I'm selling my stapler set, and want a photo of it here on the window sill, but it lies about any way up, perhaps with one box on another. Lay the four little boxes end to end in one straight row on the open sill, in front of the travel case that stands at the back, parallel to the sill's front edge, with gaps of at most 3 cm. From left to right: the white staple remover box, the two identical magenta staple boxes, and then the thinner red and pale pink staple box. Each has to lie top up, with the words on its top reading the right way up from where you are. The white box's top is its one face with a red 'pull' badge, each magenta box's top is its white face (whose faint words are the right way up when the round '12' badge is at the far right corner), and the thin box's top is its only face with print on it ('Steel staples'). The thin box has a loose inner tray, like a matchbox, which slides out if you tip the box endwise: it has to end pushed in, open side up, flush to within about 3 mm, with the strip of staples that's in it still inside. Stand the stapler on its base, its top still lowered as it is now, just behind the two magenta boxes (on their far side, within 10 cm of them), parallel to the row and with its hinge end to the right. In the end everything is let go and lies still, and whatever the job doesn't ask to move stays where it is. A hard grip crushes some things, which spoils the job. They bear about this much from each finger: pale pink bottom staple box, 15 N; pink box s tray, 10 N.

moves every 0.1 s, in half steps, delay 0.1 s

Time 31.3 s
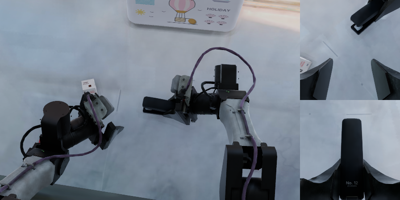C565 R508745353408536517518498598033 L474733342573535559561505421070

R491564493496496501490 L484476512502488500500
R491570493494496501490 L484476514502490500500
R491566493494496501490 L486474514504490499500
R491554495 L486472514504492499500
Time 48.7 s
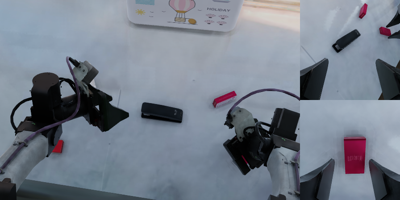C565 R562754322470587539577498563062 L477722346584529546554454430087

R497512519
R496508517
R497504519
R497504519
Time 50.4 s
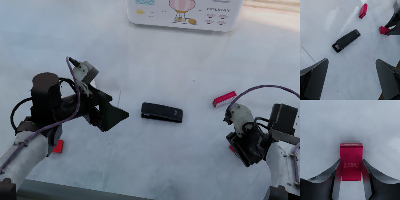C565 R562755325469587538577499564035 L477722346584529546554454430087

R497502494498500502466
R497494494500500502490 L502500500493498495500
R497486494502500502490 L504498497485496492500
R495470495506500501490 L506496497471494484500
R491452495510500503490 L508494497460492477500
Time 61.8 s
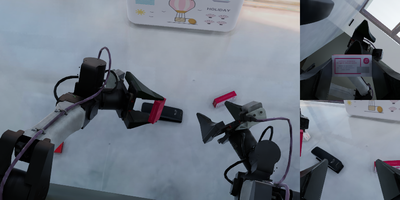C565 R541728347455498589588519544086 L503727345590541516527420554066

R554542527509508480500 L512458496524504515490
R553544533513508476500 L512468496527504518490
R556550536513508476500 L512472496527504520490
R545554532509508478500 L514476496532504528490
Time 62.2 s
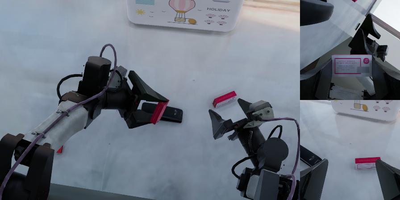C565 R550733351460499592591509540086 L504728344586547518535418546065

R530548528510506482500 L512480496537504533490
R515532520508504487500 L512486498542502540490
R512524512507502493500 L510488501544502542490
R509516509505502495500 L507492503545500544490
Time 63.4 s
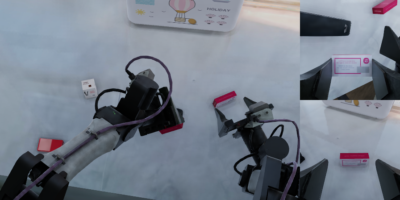C565 R555740355462498593593499538086 L512739340551573545581441503065

L494496511547496544490
L498494514546496542490
L500500512544496540490
L500504512544496540490
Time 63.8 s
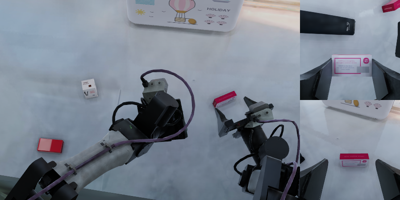C565 R555740355462498593593499538086 L513742337537573557591460493065

L500514514542496542490
L498530512540496543490
L497542510539494545490
L492544511529494536490
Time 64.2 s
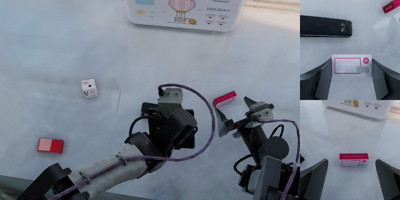C565 R555740355463498593593499537086 L516744336526567570597479485065

L490536514522494527490
L486526516515494518490
L490520516512494514490
L490520512508494513490
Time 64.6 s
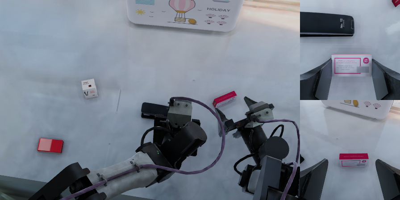C565 R555740355463498593593499537086 L517750336518564575598492483065

L491522509506494511490
L493522507503496510490
L497520507503496508490
L499516506503498508490
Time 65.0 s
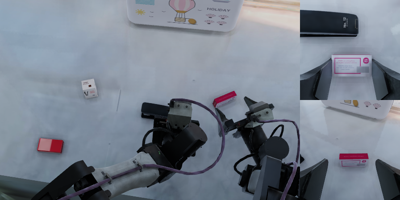C565 R555740355463498593593499537086 L516752336515564575599495484065

L499512508503496506490
L499506508505496505490
L501500508505496503490
L501500508505496503490
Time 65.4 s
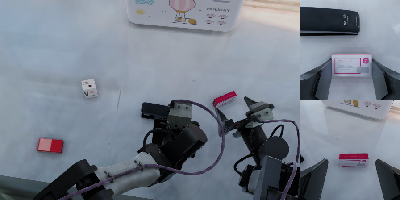C565 R555740355463498593593499537086 L515754336515565575599497484065

L499500508505496503490
L501500508505496503490
L501500508505498503490
L503500506
L501500504
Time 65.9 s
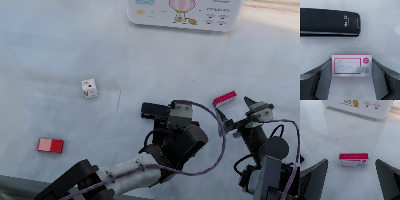C565 R555740355463498593593499537086 L515754337513564576599498485065

hold
hold
hold
L500500502500500500521
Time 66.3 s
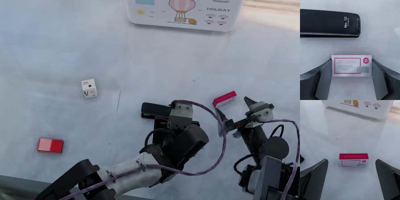C565 R555740355463498593593499537086 L515754337513563576599499485065

L500500500500500500521
L500500500500500500519
hold
hold
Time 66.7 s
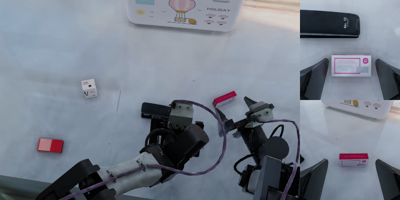C565 R555740355463498593593499537086 L515754337513563577599499485085

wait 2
R503510506 L499492496
R504518514498500500500 L499484494502500498500
R500538528496498501500 L498462484503502493500
R494558543494496503500 L497440476505504491500
R492560540494496503500 L496418474508504487500
R488550530494496503500 L497402480512504482500
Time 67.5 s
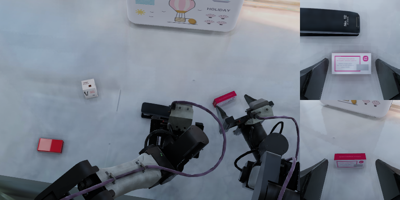C565 R556744359463499593593499537086 L515753336513563577599498484085

R485532520 L498406486512502482500
R487520520500496500500 L494422489508502487500
R488520518 L494440489506502489500
R490520514 L494450487505502491500
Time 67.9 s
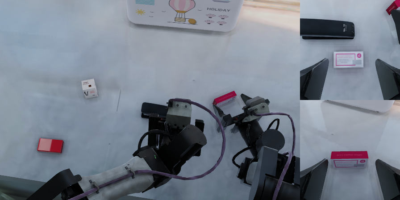C565 R555748362461500592592500539086 L516742335518558580598492483085

R490520512 L492454487505502491500
R490520512 L494454487505502491500
R490518512 L494454487505502491500
R490518512500496500500 L494452489505502491500
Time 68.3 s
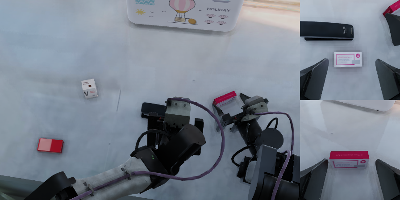C565 R555750362461500592592501539086 L516739335519556580598491483085

R490518512 L494454487505502491500
R490516512 L492458487505502493500
R489514508 L492466487503502493500
R489512506 L492470487503502495500
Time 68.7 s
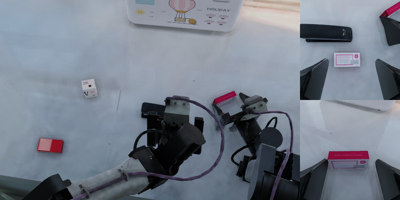C565 R555751363461500592592501539086 L516736335521555581598489483085

R489510506 L492472489
R489510506 L492472489
R489510506 L494472489
R491508505 L497474490
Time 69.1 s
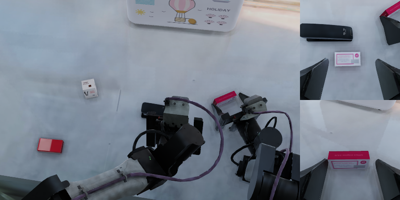C565 R554751363461500592592501539086 L515736335521555581598489483085

R494504503 L499482494
L497496496
L498506498
L498506498
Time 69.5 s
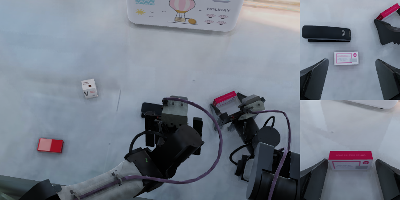C565 R553753364460500592592501540086 L515732334523553582597487482085

hold
hold
hold
R500500500500500500460
R500500500500500500460
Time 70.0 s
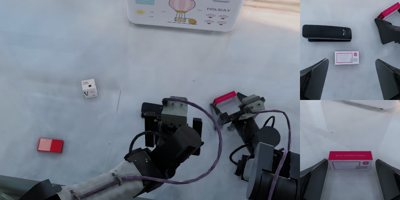C565 R553752364460500592592501540079 L515732333522553582597487482085

R500500500500500500460
R500500500500500500460
R500498500500500500460
R500498500500500500460
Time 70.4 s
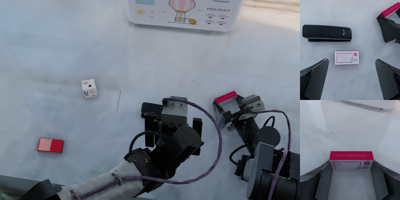C565 R553752364460500592592501540066 L515732333522553582597487482085

R500490500502500500490 L496506499496494499478
R500482498 L491510495491488495478
R500464498 L477512493484478490486
R501446496502502498490 L467512495480470487500
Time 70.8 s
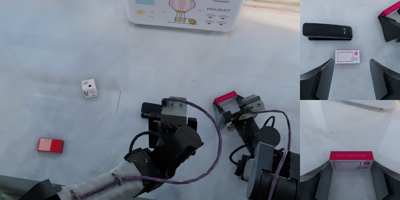C565 R553752364460500592592501540066 L515733333522554581598487482064

R488430475489506495490 L451508497477464483500
R477416455477508495490 L443500500479462481500
R478422457477510495490 L448490505483466482500
R475444451469514492490 L440490503483466480500
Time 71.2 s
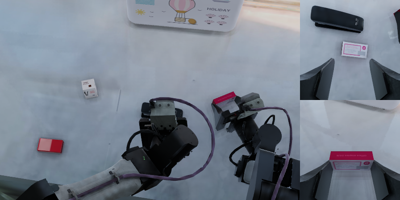C565 R550744360460506592592502540066 L508736331513562577598481498064

R471482438453520495490 L431500496479466481500
R459500425443520494490 L416508492475462479500
R455492426445520494490 L411514488471462480500
R459498427444522492490 L413518484469462478500
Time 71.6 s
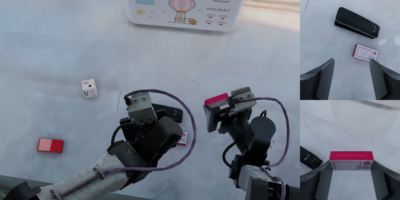C565 R544737355464519591593506536066 L499735332506566575596475514064

R463516423438524491490 L415520482469464478500
R463528423434526491490 L414520478469464478500
R463522428436526491490 L414520478469464478500
R465504438442526492490 L416518478468464476500
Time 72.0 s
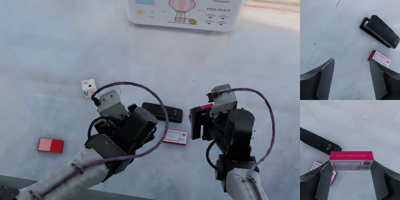C565 R532736346471547583595510528066 L483737332497575567587470538064

R465494442444528492490 L416518476468464476500
R464494447445528494490 L418520475468464476500
R462496447445528494490 L419520473468464476500
R462506447442528492490 L421520473468464476500
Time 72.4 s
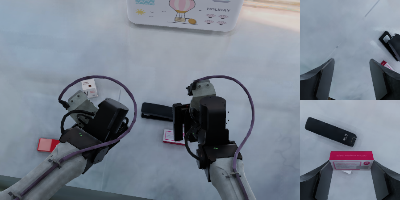C565 R523736341477565572597512520066 L470738332492581558577468555064

R462526445438528491490 L423520471468466476500
R462540443434528489490 L425518470468466476500
R462542445434528489490 L425518470468466476500
R464536447436528487490 L427518470468464474500
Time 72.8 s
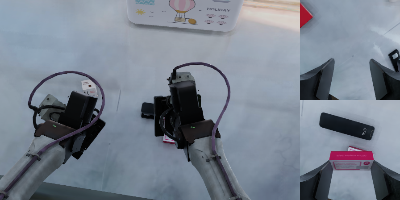C565 R511736339484582554599513510065 L453741331489589545560470574064

R464534449434528487490 L429518470468464474500
R465536453435528485490 L432518475470464474500
R465538456435526485490 L433518481472464476500
R472546460437524485490 L439520486470466476500
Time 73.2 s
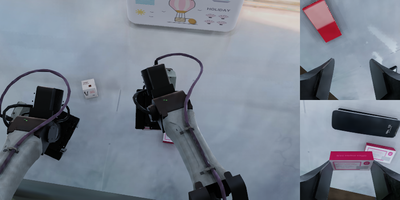C565 R500741340489594533599512499065 L439743329489593534541473587064

R480546458441522484490 L450520489472468476500
R493538452447518485490 L468518490475474477500
R506532447456514488490 L480518487479478479500
R512526446464512489490 L488516488481482480500
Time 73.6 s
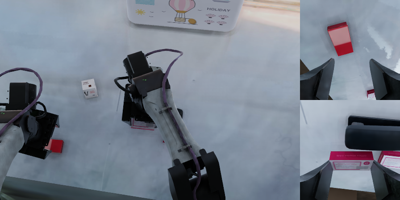C565 R493749343494598516599507490065 L428745329490597524525479595064

R513522452471510492490 L490516489481482482500
R510520460475508494490 L493514493483484482500
R509520464477506493490 L495512495484486484500
R509514464479506495490 L499510492486488486500
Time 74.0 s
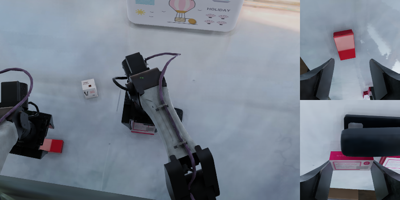C565 R493753342497599510599504488065 L425746329492598519518483597064

R511514464479506495490 L503512492486488486500
R511512464479506495490 L503514492486488486500
R511516464481506495490 L503516492486488486500
R511514464481506495490 L503514493486488486500
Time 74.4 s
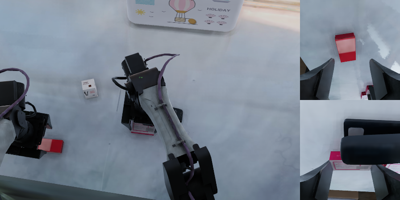C565 R493755342498600508599503487065 L423748329493598517515484598064

R511508462481506495490 L507510493488490488500
R511508464481506495490 L507508493490492487500
R511506464481506495490 L509506493490492487500
R511504464483504494490 L509506493490494487500
